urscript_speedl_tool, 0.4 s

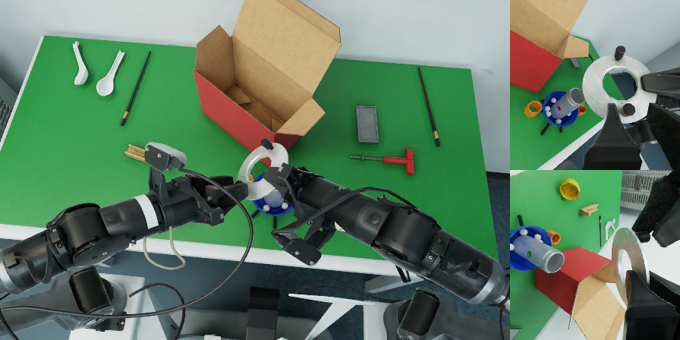R 35 553 213, -66 51 55, -54 -83 13, 10. L -31 564 201, 82 37 44, 57 -63 -53, 37. Camera 861, 0 93 38, 100 0 0

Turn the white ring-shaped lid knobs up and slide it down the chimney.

speedl(in_tool([0.000, 0.000, 0.000, 0.00, 0.00, 0.00]), a=5) # right
rq_move(255) # right
speedl(in_tool([0.000, 0.001, 0.000, 0.01, 0.00, -0.01]), a=5) # left
rq_move(255) # left
